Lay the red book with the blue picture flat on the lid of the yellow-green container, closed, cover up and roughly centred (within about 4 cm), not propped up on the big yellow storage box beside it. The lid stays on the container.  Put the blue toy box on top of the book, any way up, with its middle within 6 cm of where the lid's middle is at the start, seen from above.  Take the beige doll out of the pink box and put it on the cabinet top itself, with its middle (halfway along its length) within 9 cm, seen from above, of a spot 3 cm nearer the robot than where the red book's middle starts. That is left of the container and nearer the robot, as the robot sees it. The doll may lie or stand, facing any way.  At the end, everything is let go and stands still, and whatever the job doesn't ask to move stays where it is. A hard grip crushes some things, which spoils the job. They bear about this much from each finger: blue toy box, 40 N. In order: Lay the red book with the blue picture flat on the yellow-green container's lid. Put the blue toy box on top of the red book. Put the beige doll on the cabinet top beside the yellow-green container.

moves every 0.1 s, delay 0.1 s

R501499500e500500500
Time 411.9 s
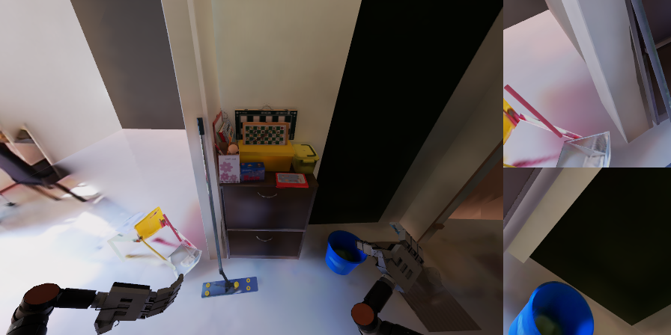C532 R625662362487567573401495487141e621637258 L390694334470540586595506530144e376644247 E500532

R502497501502501503500e501499501
R504495502504502507500e501499504
R505491504505502509500e502498504
R508489504507503511500e503498505
R510488504509504514500e503497507
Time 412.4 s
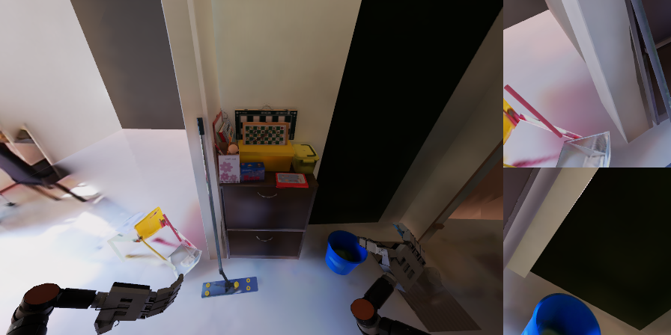C532 R628658363481558579402482490141e622636260 L390694334470540586595506530144e376644247 E500532

R511487505510505516500e504496508
R512486504511506518500e505495509
R513486503511506519500e506495509
R514487502512506520500e507495510
R514488501513508521500e506494511
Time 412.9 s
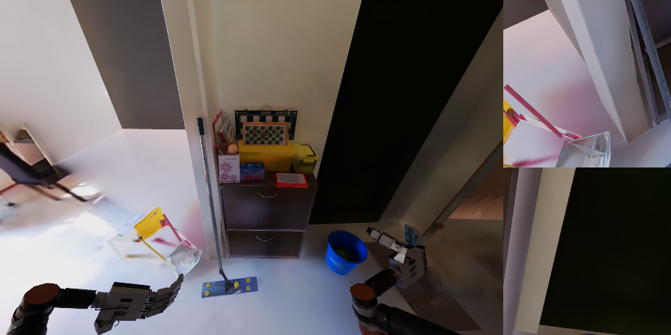C532 R636651364475530592414450493141e625634265 L390694334470540586595506530144e376644247 E500532

R514489500512509522500e506493512
R513491498512509523500e507493512
R512494496512510523500e508492512
R509496494511510522500e507491513
R507498492510511521500e507491512
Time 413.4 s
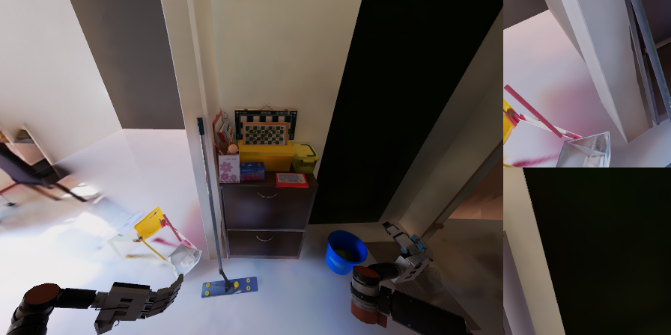C532 R643648362487498599441419491141e629630271 L390694334470540586595506530144e376644247 E500532

R506500491509512521500e507490513
R502501489508511520500e508490512
R499502487506510518500e508490511
R497503485504510517500e508490511
R495503483503510516500e507489511
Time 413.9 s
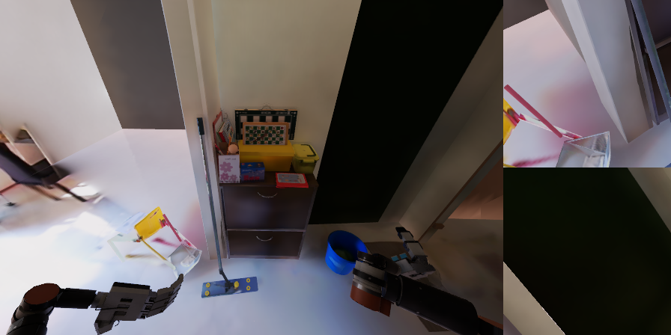C532 R644649355511484598470405488141e632625277 L390694333470540586595506530144e376644247 E500532

R494502481501510515500e507489511
R493500481500509512500e506489510
R492499480500508510500e506489510
R492498479498507508500e506489509
R493496478497507507500e506490508
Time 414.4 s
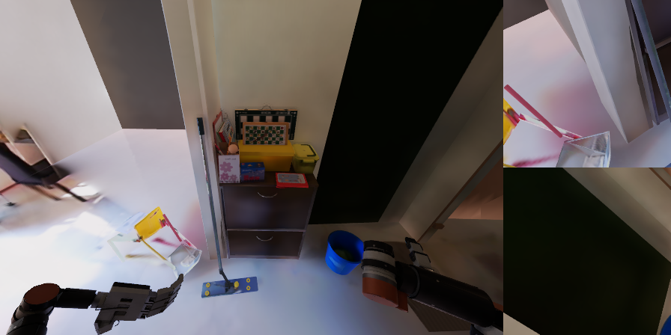C532 R640650342535490593493401491140e637619283 L390694333470540586595506530144e376644247 E500532

R494495479498506506500e506490507
R495494479498504504500e506491506
R497493480497504502500e505491506
R498493482497503502500e504492506
R498492485498502501500e504493504
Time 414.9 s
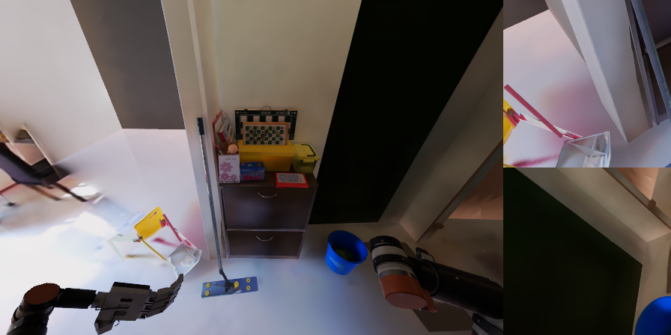C532 R638647330544497590500400497140e639614286 L390694333470540586595506530144e376644247 E500532

R499493486498502500500e503494504
R500494488498501500500e503495503
R500495491e503496502
R500496494499501500500e502497502
R500498497e500498502
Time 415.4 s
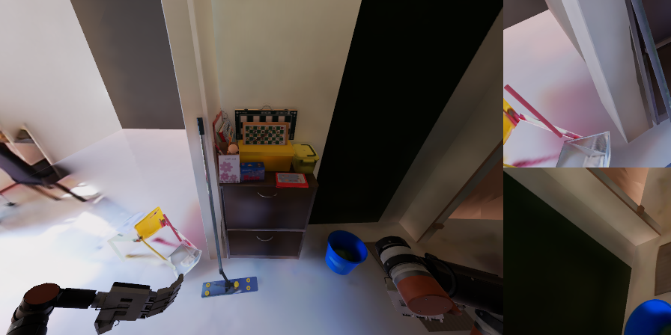C532 R638644324547500588500400500141e641611288 L390694333470540586595506530144e376644247 E500532

Re500499500
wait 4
B505501506
B510502512
B515503516
B518504520
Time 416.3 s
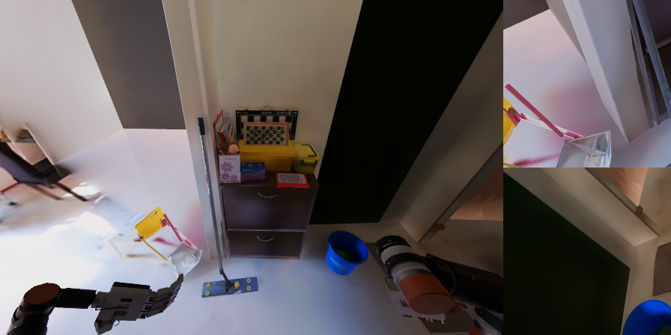C532 R637643326547500588500400500141e640611290 L389694334470540586595506530144e376644247 E500532

B520504522
B520504522
B521504523
B521504523
B521505523
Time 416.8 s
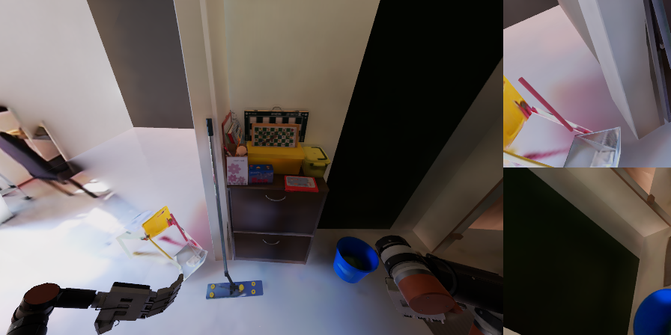C532 R640646329546500589500400500141e644613293 L391697334469540586595506532144e380646247 E500532

B521505523
B521505523
B521505523
B521504523
B521504523
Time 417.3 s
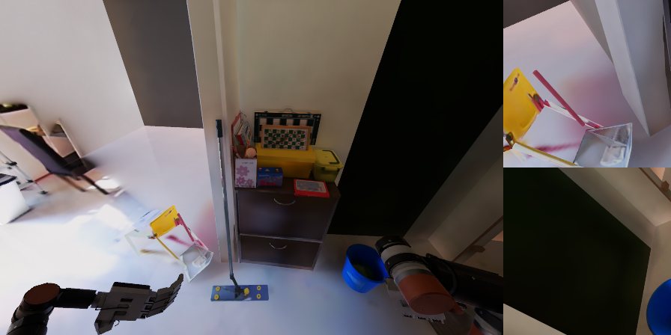C532 R639644327546500589500400500141e643611291 L391695333469540586595506531144e379644247 E500532

B521504523
B520504523
B520505524
B520505524
B521505523
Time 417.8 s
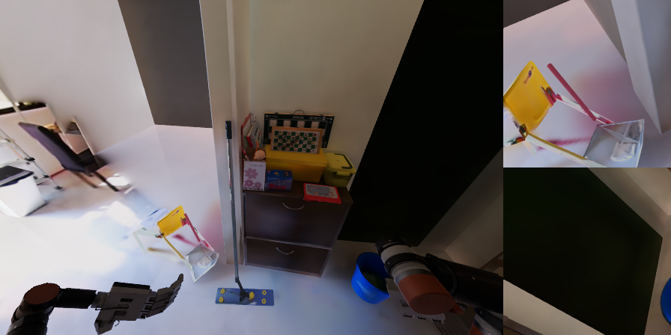C532 R639641322546500589500400500141e643608286 L391691329469540586595506531144e379641242 E500532

B521504523
B521504523
B521504523
B521504523
B521504523
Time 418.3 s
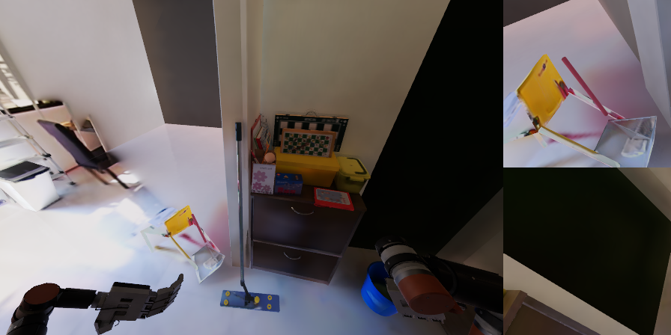C532 R638644324547500588500400500141e641611288 L389694332470540586595506530144e377644246 E500532

B521504524
B521504523
B521505524
B521505523
B521505523
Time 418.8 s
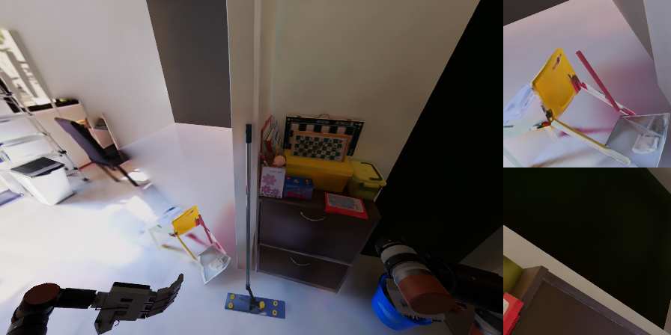C533 R637645327546500589500400500141e641613291 L389696332469540586595506531144e377646246 E500532

B521504523
B521504523
B521504523
B521504523
B521504523
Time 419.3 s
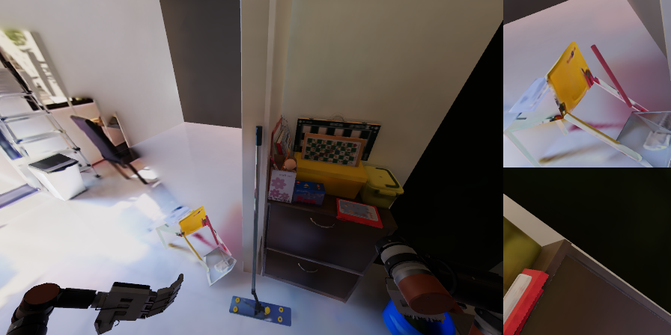C532 R638644327546500589500400500141e642611291 L390695333469540586595506531144e378644246 E500532

B521504524
B521504524
B521504524
B521504523
B521504523
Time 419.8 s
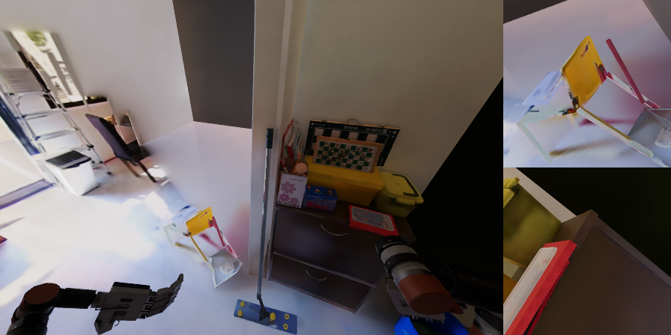C531 R638644326547500588500400500141e642611290 L390694334470540586595506530144e377644247 E500532

B521504523
B521504523
B521504523
B516503518
B511502512
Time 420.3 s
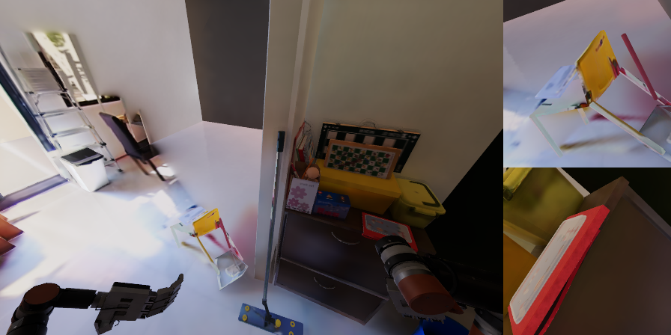C531 R642641327547500588500400500141e646609290 L394692336470540586595506530144e381642250 E500532

B507502507
hold
hold
hold
hold
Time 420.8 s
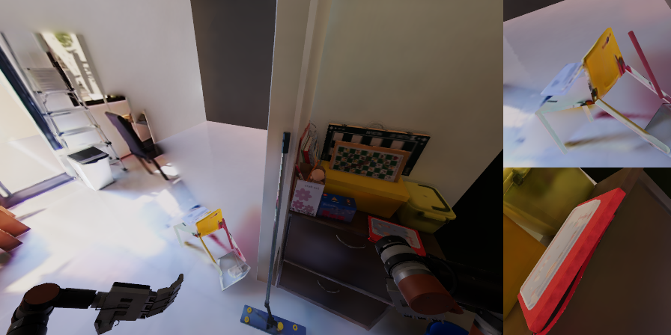C532 R638643324547500588500400500141e641611287 L390694333470540587595506530144e377644247 E496532

hold
E289510
E289510
E333505
E403501
E474501
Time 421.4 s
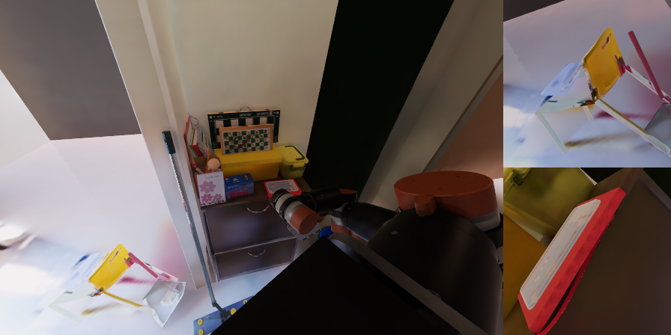C534 R562642390485500599500400500141e586610363 L357693248424540551558506581144e399642171 E462534

hold
hold
R497502504500500500475
R493504508500500500475
R492505509
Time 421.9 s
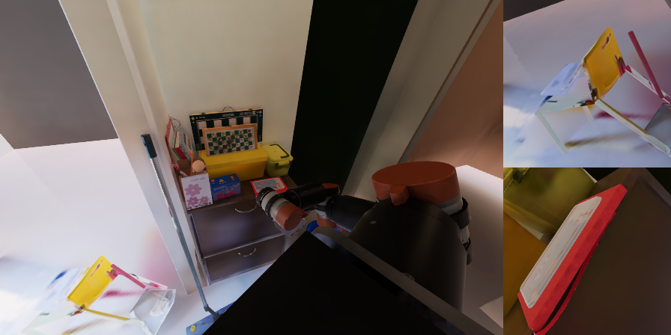C534 R546643396476500597500400500113e574609370 L357693235420540544551506586144e405642162 E458534

R491505509
R495503505e497492505
R495503505500499500477e497492505
R492504509500499500477
R492504509
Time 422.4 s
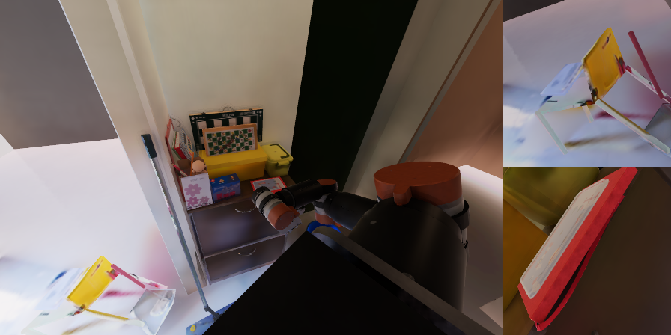C534 R542646400475500597500400501089e571606372 L357693235420540544551506586144e405642162 E458534

R491505508
R495503505
R495503506500500500477
R492505508500499500477
R492504509
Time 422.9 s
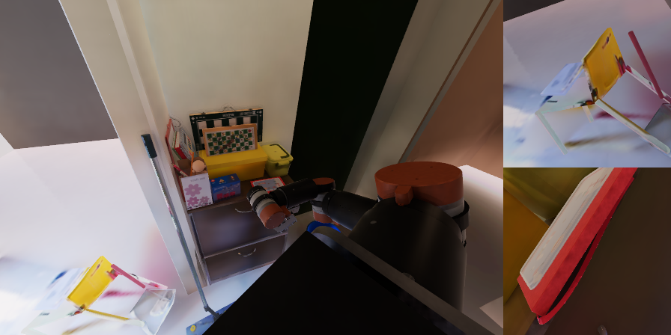C534 R538648404474500597500400501061e569605372 L357693235420540544551506586144e405642162 E458534

R492505509
R495503505
R496502505500500500480e497504496
R494503508500500500480e496505496
R494504508
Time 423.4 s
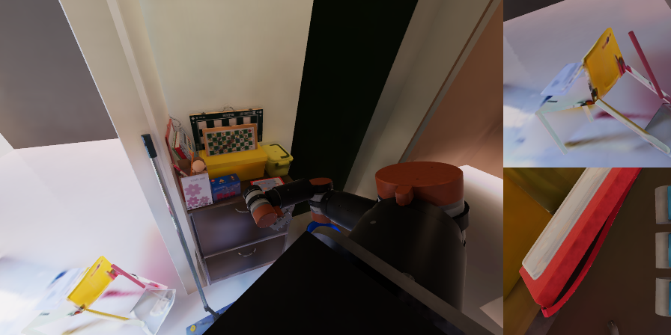C534 R534650408474500597500400500044e567605371 L357693235420540544551506586144e405642162 E458534

R495503507
R496502506
R496501506
R496501505
R497501505500500500487e498506495
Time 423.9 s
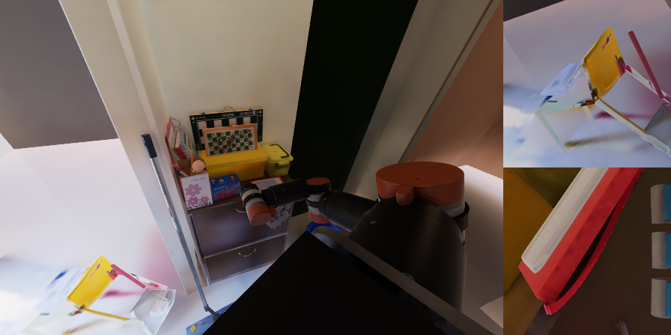C534 R532651412474500597500400500042e564604371 L357693235420540544551506586144e405642162 E458534

R498500506500500500487e499507495
R499501504
R499501504
R499500504
R499500503
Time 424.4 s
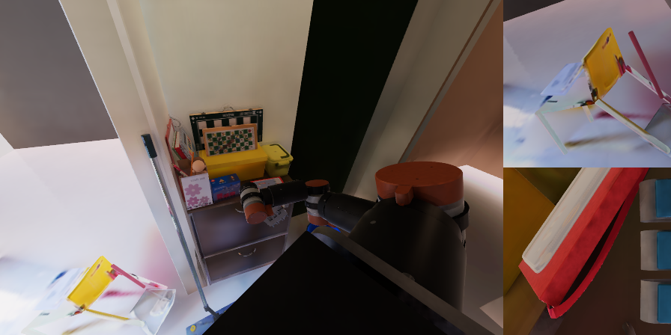C534 R531652414474500597500400500027e564606370 L357693235420540544551506586144e405642162 E458534

R499500503
R500500503e500506496
R500500503e500507495
R499501501
R499500502
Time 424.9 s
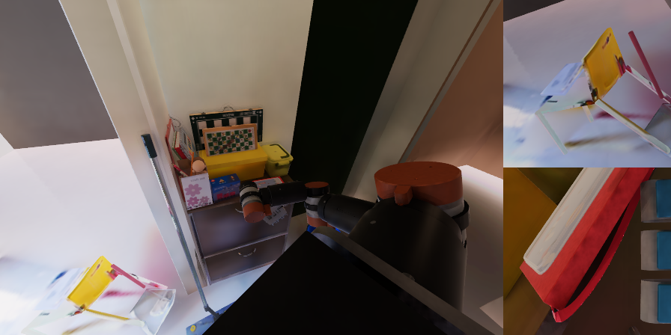C534 R531652416474500597500400500028e563607369 L357693235420540544551506586144e405642162 E458534

R499500502
R500500502
R500500502
R499500502
R499500502
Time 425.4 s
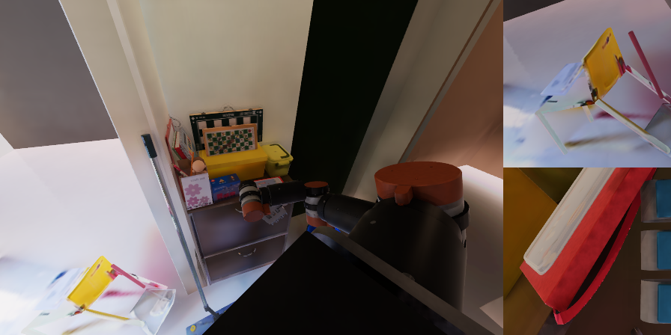C534 R530652417474500597500400500028e563607369 L357693235420540544551506586144e405642162 E458534

R499500502e499505496
R500500502e499506495
R500501501
hold
hold
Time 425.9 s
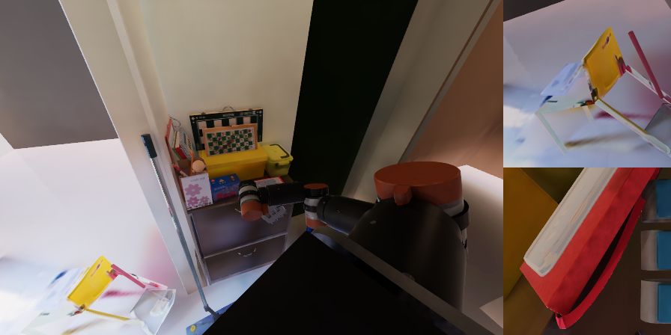C534 R530652418474500597500400500028e562608368 L357693235420540544551506586144e405642162 E458534

hold
hold
R500500500500500500477
R500500500500500500477
hold
hold
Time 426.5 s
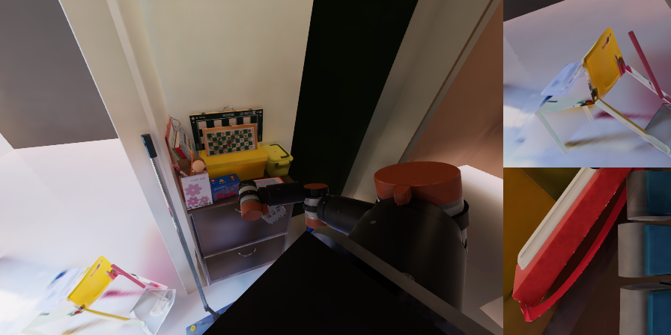C534 R530652418474500597500400500005e562608368 L357693235420540544551506586144e405642162 E458534

hold
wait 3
R501496497
R502491493
R503489492
R503490492
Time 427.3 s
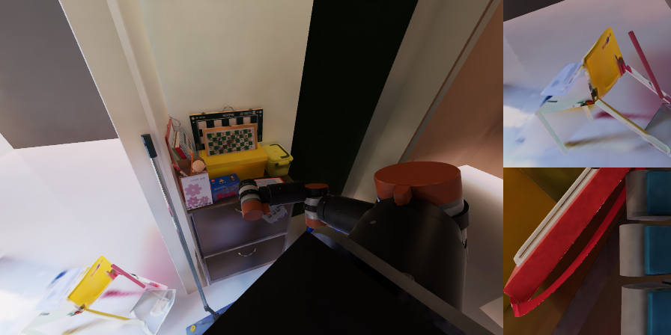C534 R531648416474500597500400500005e563608368 L357693235420540544551506586144e405642162 E458534

R502493494
R501493494
R502490492
R503490492
R503490492
